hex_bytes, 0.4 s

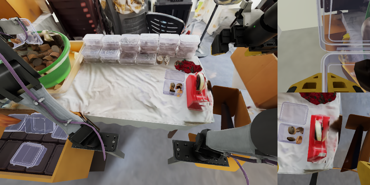R 305 246 330, 6 90 43, 99 -1 -11, 93. L -629 181 538, -43 4 90, -9 99 -8, 2. Camera 550, -5 82 58, 100 6 0

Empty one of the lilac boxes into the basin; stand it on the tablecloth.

80080080080080080000092E7D5710A338CFAA9FFF
